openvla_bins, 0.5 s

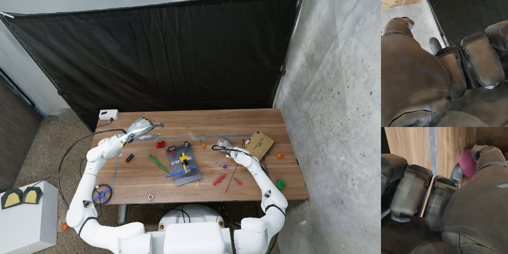R 242 138 1566, 38 -1 93, 73 62 -29, 20, tips -39 -150 230, -39 -179 232, -13 -144 130, 6 -146 130, 25 -150 123. L -165 22 1193, 62 14 78, 35 -93 -11, 30, tips -36 143 235, -36 180 235, -12 143 138, 9 144 134, 28 149 125. Camera 1391, -2 -56 -83

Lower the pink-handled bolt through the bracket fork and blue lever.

122 110 100 131 134 119 0 128 128 128 128 128 128 128 128 128 128 128 128 128 128 128 158 129 123 106 93 129 86 128 128 128 128 128 128 128 128 128 128 128 128 128 128 128
